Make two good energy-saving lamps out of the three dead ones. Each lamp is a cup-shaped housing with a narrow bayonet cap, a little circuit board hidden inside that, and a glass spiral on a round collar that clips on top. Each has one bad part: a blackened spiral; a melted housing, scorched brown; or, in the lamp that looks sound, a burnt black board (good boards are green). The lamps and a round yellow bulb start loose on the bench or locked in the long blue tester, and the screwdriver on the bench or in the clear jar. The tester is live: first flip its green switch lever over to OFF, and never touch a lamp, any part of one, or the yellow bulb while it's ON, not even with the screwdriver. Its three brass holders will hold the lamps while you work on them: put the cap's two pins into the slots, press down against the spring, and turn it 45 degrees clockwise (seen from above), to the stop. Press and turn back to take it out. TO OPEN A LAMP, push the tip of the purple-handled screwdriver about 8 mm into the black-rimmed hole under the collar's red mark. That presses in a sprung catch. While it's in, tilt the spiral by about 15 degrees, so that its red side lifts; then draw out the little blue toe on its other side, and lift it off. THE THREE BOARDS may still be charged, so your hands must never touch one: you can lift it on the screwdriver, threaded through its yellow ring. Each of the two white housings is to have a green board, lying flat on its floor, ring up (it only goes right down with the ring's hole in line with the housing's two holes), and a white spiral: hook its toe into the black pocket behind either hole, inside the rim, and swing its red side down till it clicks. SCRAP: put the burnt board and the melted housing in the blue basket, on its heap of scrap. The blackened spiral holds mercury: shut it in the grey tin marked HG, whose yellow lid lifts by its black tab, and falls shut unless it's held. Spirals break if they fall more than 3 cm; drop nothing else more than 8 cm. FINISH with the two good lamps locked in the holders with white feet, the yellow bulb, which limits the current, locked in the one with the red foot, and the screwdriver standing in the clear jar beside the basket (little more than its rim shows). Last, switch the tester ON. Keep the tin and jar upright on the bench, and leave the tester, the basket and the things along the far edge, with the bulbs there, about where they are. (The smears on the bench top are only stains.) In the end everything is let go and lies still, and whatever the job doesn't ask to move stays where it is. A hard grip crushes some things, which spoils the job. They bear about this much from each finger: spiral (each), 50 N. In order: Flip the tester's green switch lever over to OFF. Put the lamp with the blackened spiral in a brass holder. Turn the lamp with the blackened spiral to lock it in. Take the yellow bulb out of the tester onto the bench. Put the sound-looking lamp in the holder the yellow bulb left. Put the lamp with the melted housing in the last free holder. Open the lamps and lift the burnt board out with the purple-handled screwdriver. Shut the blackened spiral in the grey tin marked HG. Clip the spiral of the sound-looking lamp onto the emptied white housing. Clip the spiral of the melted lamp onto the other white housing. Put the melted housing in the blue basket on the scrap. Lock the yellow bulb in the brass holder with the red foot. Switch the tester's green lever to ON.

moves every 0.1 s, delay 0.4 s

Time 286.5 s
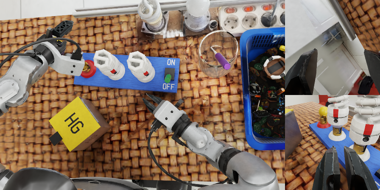C576 R465690279424517562563501577010e527652229 L419671319520567571447569450062e382627250

L491516502498492490500
L490518503498491488500
L489517503499489487500
L489517502499489486500
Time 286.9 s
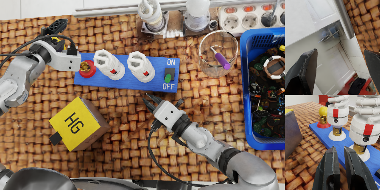C576 R465690279424517562563501577010e527652229 L416673321520564574460574446062e381629250

L492516501499490489500
L492517500499489487500
L492518500499487485500
L496516498498492488500
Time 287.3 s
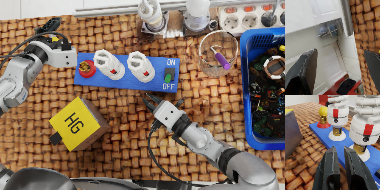C576 R465690279424517562563501577010e527652229 L411676323519560577478579443062e380632250

L495514498498490488500
L496516497499489486500
L494520495498485483500
L496519494498485482500
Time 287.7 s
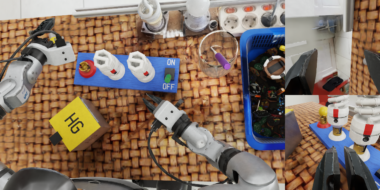C576 R465690279424517562563501577010e527652229 L407679324516557581497582443062e379635250

L498517492499485482500
L500518491499485481500
L501518490498485481500
L501518491498485481500
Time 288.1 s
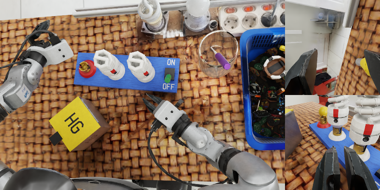C576 R465690279424517562563501577010e527652229 L404682325510553584521581446062e378638250

L502518491499485481500
L502518491499485481500
L502516491499485481500
L501516491499486481500
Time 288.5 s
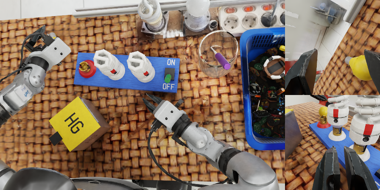C576 R465690279424517562563501577010e527652229 L401686323503551586548575454062e378642249

L503513493499491487500
L503513493499491488500
L502513493499491488500
L502515492499491487500
